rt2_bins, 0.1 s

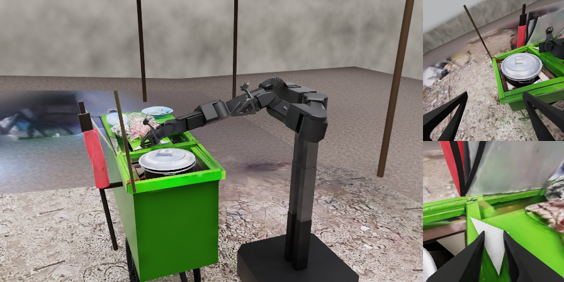R 790 -150 20, 81 -22 -55, -26 -97 0, 33. L 426 219 249, 93 0 -37, -13 -94 -31, 99. Camera 1081 1683 702, -32 -88 -34, -94 35 0

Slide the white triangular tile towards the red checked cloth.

0 129 127 128 128 128 127 173 128 128 128 128 128 128 2
